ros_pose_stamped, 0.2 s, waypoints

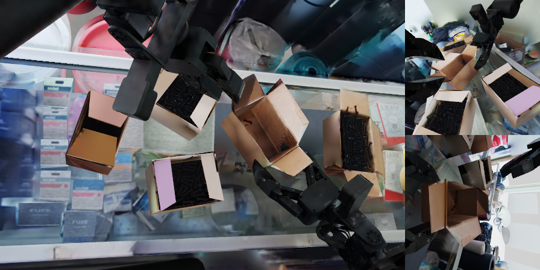R 338 -198 30, 81 41 -42, 45 -89 0, 75. L 416 -65 160, -19 -73 -65, 43 54 -73, 36. Camera 163 204 753, 27 -33 -90, -10 -94 31
right_pose: {position: {x: 0.3378, y: -0.1985, z: 0.0301}, orientation: {x: -0.819, y: -0.196, z: -0.525, w: 0.125}}
right_gripper: {position: 0.0746}
left_pose: {position: {x: 0.4162, y: -0.0645, z: 0.1596}, orientation: {x: 0.242, y: 0.876, z: -0.416, w: 0.004}}
left_gripper: {position: 0.0361}

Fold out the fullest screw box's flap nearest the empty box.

right_pose: {position: {x: 0.3380, y: -0.1983, z: 0.0302}, orientation: {x: -0.819, y: -0.196, z: -0.525, w: 0.125}}
right_gripper: {position: 0.0676}
left_pose: {position: {x: 0.4396, y: -0.0363, z: 0.1501}, orientation: {x: 0.226, y: 0.890, z: -0.396, w: -0.004}}
left_gripper: {position: 0.0354}
